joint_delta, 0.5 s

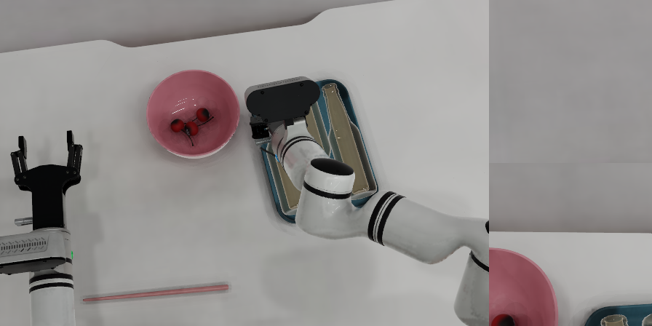R joints 57 123 52 41 4 -43 -110, 515 -61 45, 63 3 -77, 5 -100 0, 36. L joints -19 -119 -56 -19 133 58 1, 497 286 126, 100 -3 -7, -4 -100 -6, 62. Camera 120 57 1033, 31 -6 -95, -18 -98 0

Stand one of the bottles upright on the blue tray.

R552517454382535583542499
